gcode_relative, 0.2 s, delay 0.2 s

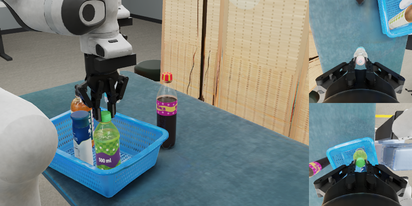R 291 -74 209, 0 0 -100, -100 1 0, 28. L 539 302 209, -1 -1 -100, -100 1 1, 28. Camera -86 -758 569, 56 72 -40, 79 -61 0

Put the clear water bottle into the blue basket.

T1 G91 G1 X3.6 Y-0.8 Z1.8 A0.2 B-0.1 C-0.3 S58.5
T2 G91 G1 X0.0 Y0.0 Z0.0 A0.0 B0.0 C0.0 S0.3
